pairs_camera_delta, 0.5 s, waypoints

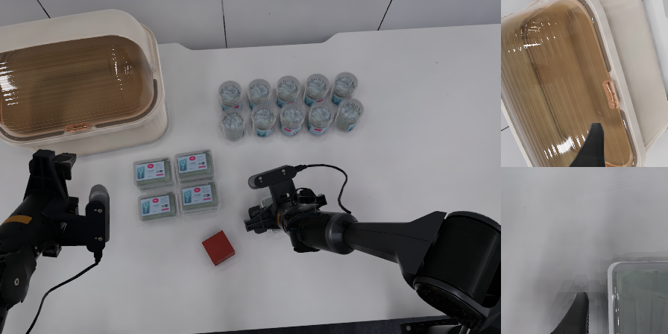R 58 84 843, -14 -5 99, 94 -31 12, 84. L -283 22 613, -2 -46 89, -16 88 45, 72. Camera 845, 0 -34 -94

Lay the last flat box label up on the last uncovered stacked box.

R: position x=-2 y=+0 z=+2 rotation rx=+0.0 ry=+0.0 rz=+0.4 grip=-1 | L: position x=+0 y=+0 z=+0 rotation rx=+0.0 ry=-0.1 rz=+0.1 grip=+2
